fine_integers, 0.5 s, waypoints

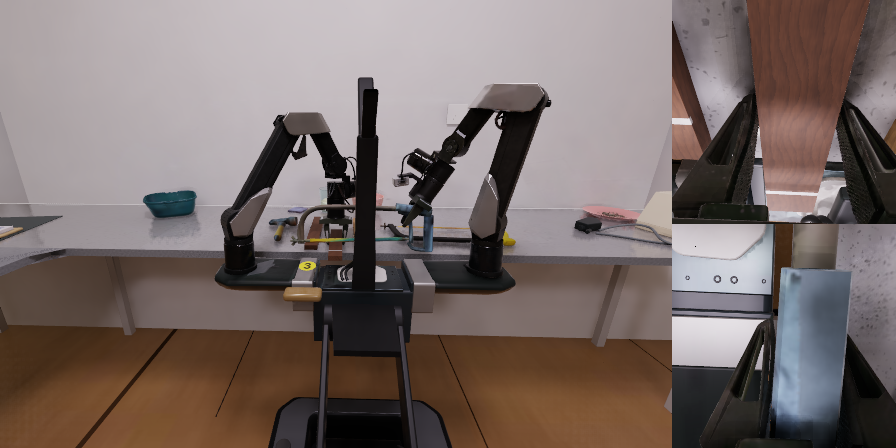R 92 -134 115, -2 53 -85, 100 1 -1, 25. L 178 74 16, -8 -1 -100, 2 -100 1, 42. Camera -787 40 389, 95 3 -31, 4 -100 0
9225,-13439,11474,-18967,-19096,-5247,2460,17761,7395,1630,31324,310,-1200,4169

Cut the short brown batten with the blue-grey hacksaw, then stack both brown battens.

9181,-13588,9987,-19167,-19401,-4838,0,17759,7385,1632,31324,310,-1200,0
